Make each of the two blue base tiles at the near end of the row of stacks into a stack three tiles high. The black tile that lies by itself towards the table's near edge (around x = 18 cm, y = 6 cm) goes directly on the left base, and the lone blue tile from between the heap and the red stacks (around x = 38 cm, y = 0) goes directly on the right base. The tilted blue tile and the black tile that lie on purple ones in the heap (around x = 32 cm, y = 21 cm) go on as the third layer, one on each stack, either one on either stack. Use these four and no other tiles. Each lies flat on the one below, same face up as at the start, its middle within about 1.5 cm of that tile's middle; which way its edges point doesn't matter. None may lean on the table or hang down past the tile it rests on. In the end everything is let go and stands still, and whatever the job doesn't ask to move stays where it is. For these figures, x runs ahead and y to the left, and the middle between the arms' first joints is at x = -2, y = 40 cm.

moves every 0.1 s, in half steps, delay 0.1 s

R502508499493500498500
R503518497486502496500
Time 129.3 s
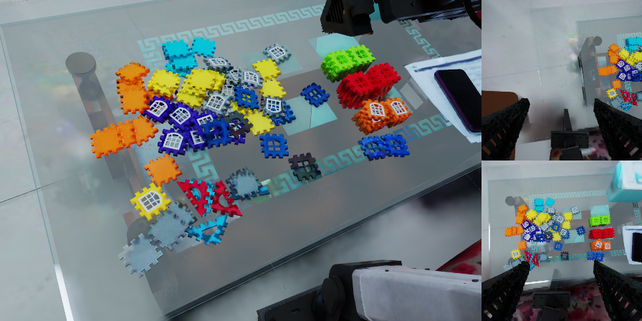C561 R540557329484588545593499536094 L413558281482588545594503533094

R509544493477504494500
R513562486473504491500
R521594477466506489495
R526622474461506488495
R531640477461506488487
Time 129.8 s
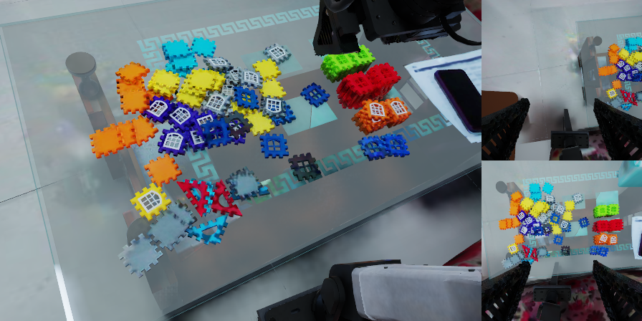C561 R542571327488595528594501535090 L413558281482588545594503533094

R534644486465506487490
R532642495471506487485
R531640499476504488490
R527632501480502489491
R526622503483500490500
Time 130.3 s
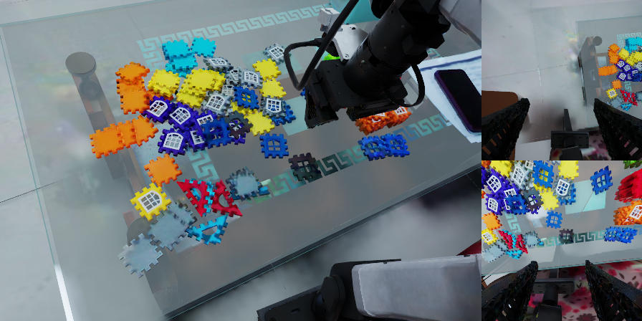C561 R547601322495600503596504529069 L413558281482588545594503533094

R519604507490500493500
R513592511496498495500
R509574510
R507562509
R507544509
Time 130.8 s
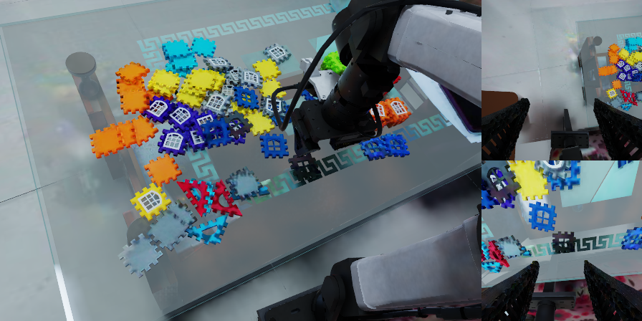C561 R549619322497600498596503529067 L413558281482588545594503533094

R506532507
R507520502
R508512498
R506510492
R505508490495500497500
